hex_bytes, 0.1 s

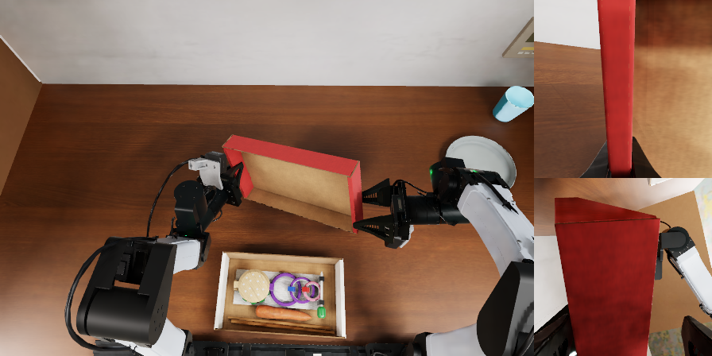R 180 666 234, -96 27 7, -16 -31 -94, 68. L -79 741 374, 47 22 85, 86 -35 -38, 9. Camera 868, -1 91 42, 100 1 0

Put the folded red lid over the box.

8008008008008008004987FE802804800800800F9A
